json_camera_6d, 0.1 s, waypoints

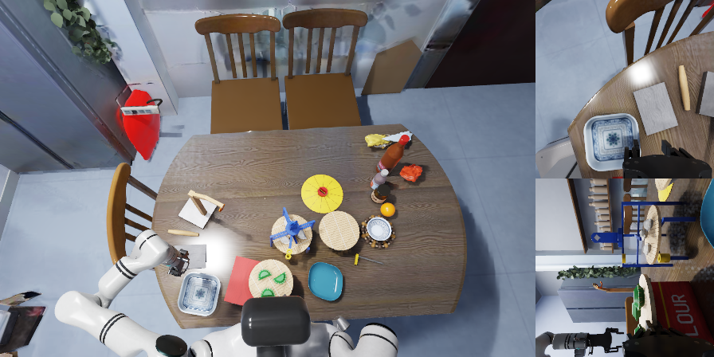R 61 422 1114, -66 -68 33, 2 42 91, 7. L -296 306 1110, 2 41 91, 28 -88 39, 42. Camera 1302, -2 -41 -91
{"right": {"position": [0.061, 0.422, 1.114], "rotation": [0.751, -0.606, 0.261, 0.024, 0.420, 0.907], "gripper": 0.007}, "left": {"position": [-0.296, 0.306, 1.110], "rotation": [-0.961, -0.244, 0.134, 0.277, -0.877, 0.392], "gripper": 0.042}}

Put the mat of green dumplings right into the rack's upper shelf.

{"right": {"position": [0.089, 0.419, 1.109], "rotation": [0.763, -0.594, 0.256, 0.021, 0.418, 0.908], "gripper": 0.000}, "left": {"position": [-0.296, 0.305, 1.110], "rotation": [-0.963, -0.238, 0.123, 0.267, -0.879, 0.394], "gripper": 0.042}}
